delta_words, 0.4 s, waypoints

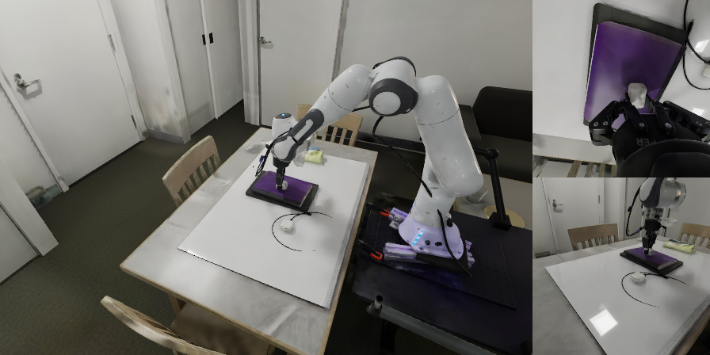R 62 821 1024, 0 100 -1, -19 -1 -98, 37. Camera 884, 0 61 80, 100 1 0

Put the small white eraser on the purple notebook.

R down 2 tipaway 0 open 28
